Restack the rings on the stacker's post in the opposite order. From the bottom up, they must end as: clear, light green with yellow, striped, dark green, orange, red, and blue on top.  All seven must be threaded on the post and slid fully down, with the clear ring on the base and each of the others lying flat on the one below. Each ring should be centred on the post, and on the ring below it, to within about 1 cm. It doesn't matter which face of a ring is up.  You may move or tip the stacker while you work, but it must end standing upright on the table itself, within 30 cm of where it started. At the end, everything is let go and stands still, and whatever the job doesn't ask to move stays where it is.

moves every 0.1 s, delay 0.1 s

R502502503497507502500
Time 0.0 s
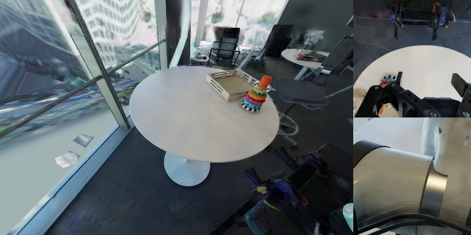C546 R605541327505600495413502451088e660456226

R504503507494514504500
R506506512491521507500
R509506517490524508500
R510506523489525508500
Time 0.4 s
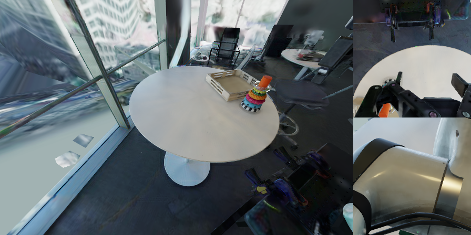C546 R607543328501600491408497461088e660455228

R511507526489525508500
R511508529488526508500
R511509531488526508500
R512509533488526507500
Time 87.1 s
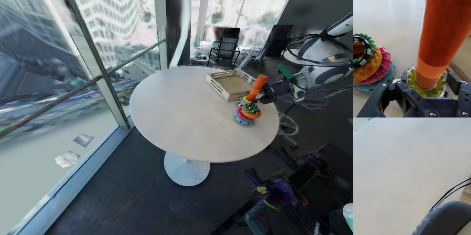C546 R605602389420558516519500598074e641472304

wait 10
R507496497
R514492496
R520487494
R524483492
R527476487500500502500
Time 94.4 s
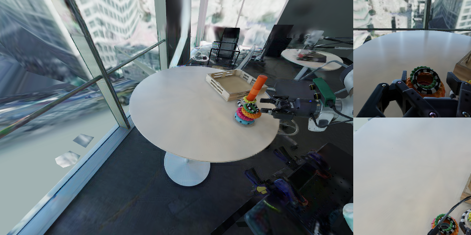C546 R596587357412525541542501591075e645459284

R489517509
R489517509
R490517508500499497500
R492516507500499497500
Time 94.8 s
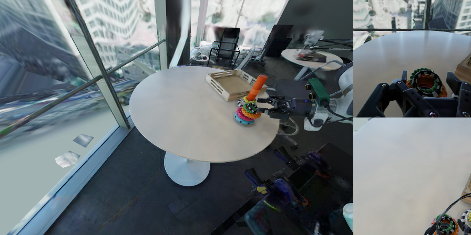C546 R594588358412525541542501591075e644460286

R495516506500499497500
R497515506500498497500
R498514506501498497500
R498514505501498497500
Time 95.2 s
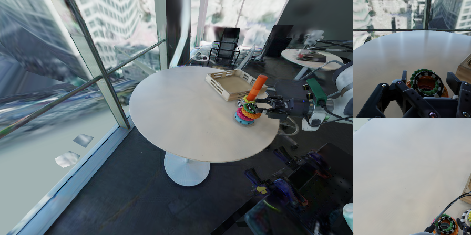C546 R593588358412525541542501591075e644460287

R498514504500498497500
R498514504500499497500
R498513504500499497500
R498513504500499497500
R498513504500499497500
R498513504500499497500
R498513504500499497500
R498513504500499497500
R499510504
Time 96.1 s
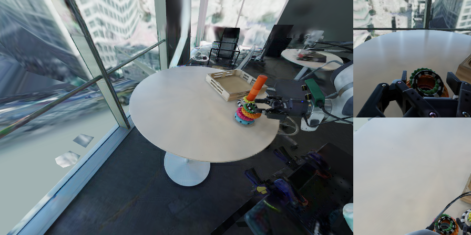C546 R592590359412525540542500591075e643461288

R500506503
R502504502
R502502502
R503501502
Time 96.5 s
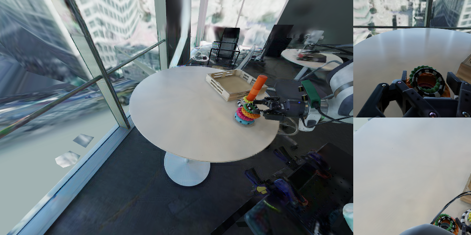C546 R592591359412526540541500591075e643462289

R503501502
R503501501
R502501501
R502501501
R502501501
R502501501
R502501501
R502501501
R502500501
R502500501
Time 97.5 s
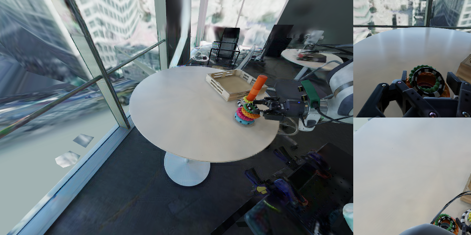C546 R592592359412527540541500591075e643462289

R502500501
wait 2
R501500500500500500471
R501500500500500500471
R501500500500500500475
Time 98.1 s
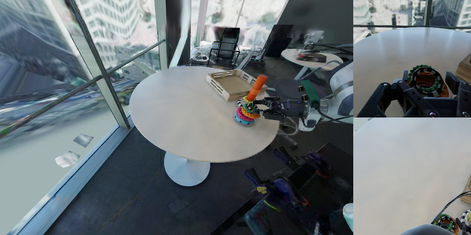C546 R592592360412527540542500591066e643462290

R500500500500499500485
R500500499500499500487
R500500499500499500487
R500500499500499500487
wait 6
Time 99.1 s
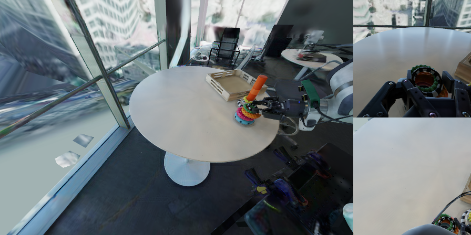C546 R592592360412527540542500591059e643462290

hold
hold
R502493498
R504485498
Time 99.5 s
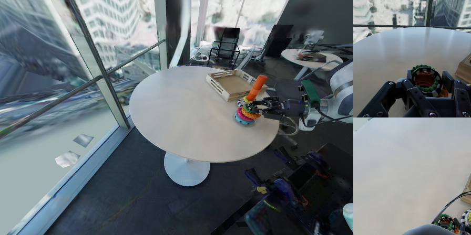C546 R592592360412527539541499591059e643462289

R504477498
R504468498
R504461498498499497490
R503457497497497494490
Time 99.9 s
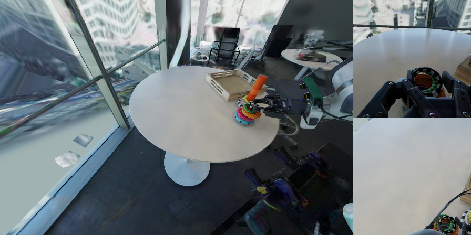C546 R593589360412527538539498592059e644460286

R504446499496496492490
R503436502496496491490
R505429512495495490490
R506426521496495490490
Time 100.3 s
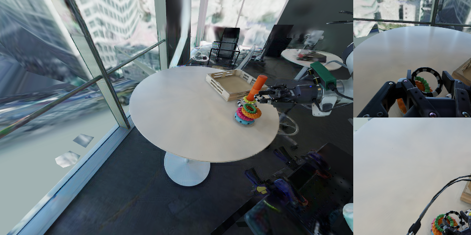C546 R595577362412536532533498594059e646455274

R507439529496496491490
R508454534496497493490
R508471532495497494490
R509489533495497495490
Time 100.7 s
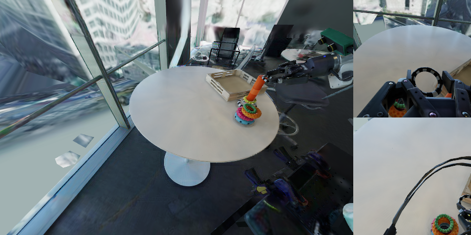C546 R599559371415546526527496596059e648452262

R510501533495498495490
R509509532495498496490
R507511529495498497490
R503508521495498499490
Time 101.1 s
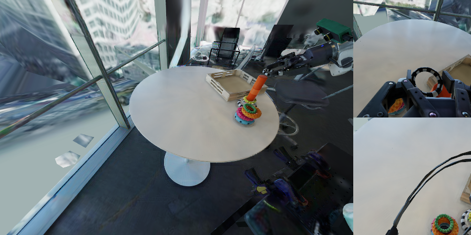C546 R602558380418552523524496597059e647453267

R501506517495498500490
R500504513496498500490
R500502510496498500490
R500501508496498501490
